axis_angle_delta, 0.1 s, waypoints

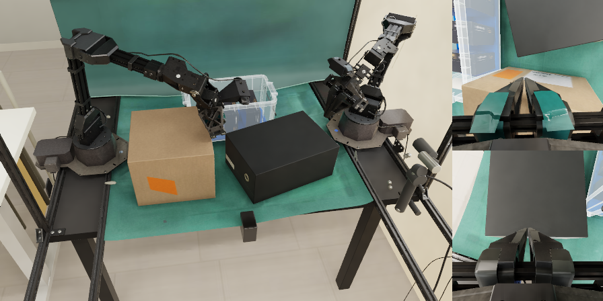R -93 -289 202, -19 60 -78, 95 31 0, 0. L -104 60 199, 32 -28 -91, -95 -10 -31, 0. Camera -985 157 909, 73 -10 -68, -14 -99 0

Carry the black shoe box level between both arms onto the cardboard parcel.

right position: -0.8 -1.3 -0.8; rotation: -0.93 -0.34 -0.11 4.1
left position: -1.2 -1.3 -0.5; rotation: 0.89 -0.45 0.09 5.9
